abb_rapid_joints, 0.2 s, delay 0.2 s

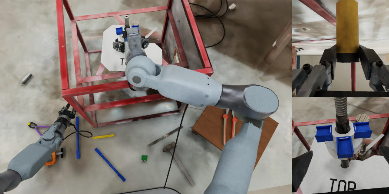R joints 30 57 -60 98 122 -15 66, 692 -65 574, 83 4 -55, 4 -100 -1, 98. L joints 27 -40 57 -64 108 19 5, 591 301 115, 83 -27 -50, 31 95 0, 31. Camera 170 -26 1297, 32 -9 -94, -14 -99 5
T_ROB_R: MoveAbsJ [30.4,56.9,-60.2,97.7,121.6,-15.3,66.2], vmax, fine, tool0;
T_ROB_R: g_MoveTo 98.3;
T_ROB_L: MoveAbsJ [26.8,-40.3,56.7,-64.3,107.6,19.2,5.0], vmax, fine, tool0;
T_ROB_L: g_MoveTo 31.1;

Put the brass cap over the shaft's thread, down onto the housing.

T_ROB_R: MoveAbsJ [28.9,50.8,-59.3,102.0,118.3,-11.6,60.9], vmax, fine, tool0;
T_ROB_R: g_MoveTo 55.4;
T_ROB_L: MoveAbsJ [24.0,-35.5,55.7,-72.8,106.7,14.4,7.9], vmax, fine, tool0;
T_ROB_L: g_MoveTo 0.0;
